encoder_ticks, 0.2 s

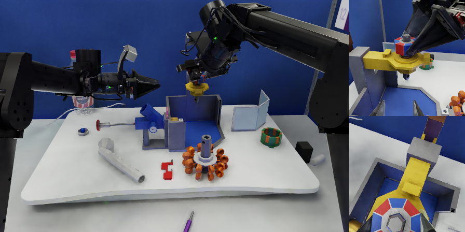R joints 24 115 123 -51 3 2, 506 -87 194, 65 24 -72, 35 -94 0, 40. L joints -9 124 100 9 69 17, 502 35 179, 14 -99 -8, -99 -14 0, 28. Camera -209 29 465, 88 -6 -48, -7 -100 0
2326,3358,3442,1468,2086,2070,40,1941,3461,3181,2148,2836,2243,28

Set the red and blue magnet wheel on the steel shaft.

2326,3351,3417,1488,2084,2070,0,1941,3461,3181,2148,2836,2243,29
